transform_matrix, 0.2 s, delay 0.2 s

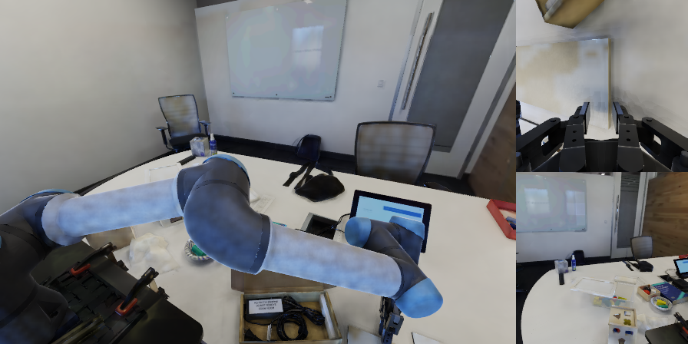R 687 433 33, 1 -52 -86, -5 85 -52, 28. Camera 541 34 664, -42 78 -46, 88 47 -3
matrix: -0.999 -0.046 0.015 0.687 -0.047 0.854 -0.517 0.433 0.011 -0.518 -0.856 0.033; gripper: 0.028

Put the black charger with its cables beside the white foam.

matrix: -0.997 0.076 -0.025 0.672 0.080 0.939 -0.335 0.428 -0.002 -0.336 -0.942 0.100; gripper: 0.040
